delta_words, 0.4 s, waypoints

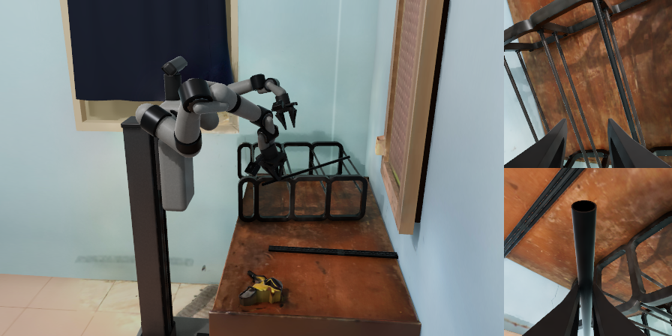R 91 623 1610, 30 94 16, -63 7 77, 10. L 158 534 1977, 26 92 -28, -90 34 27, 34. Camera 893, 0 34 94, 100 0 0

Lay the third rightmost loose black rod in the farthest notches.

R right 7 up 20 away 47 tipnear 4 ccw 15 tipright 4 close 10 L right 6 up 16 near 37 tipaway 3 cw 4 tipright 2 open 1
